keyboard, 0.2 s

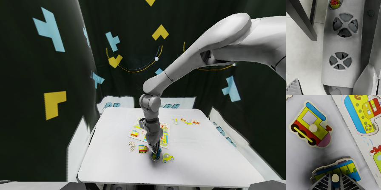R 85 559 285, 16 98 -14, 71 -1 71, 10. L -192 749 0, 1 97 24, 99 -4 12, 119. Base. Camera 598, 0 51 86, 100 -1 0

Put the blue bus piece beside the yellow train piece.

R> a2 f4 s2 x7
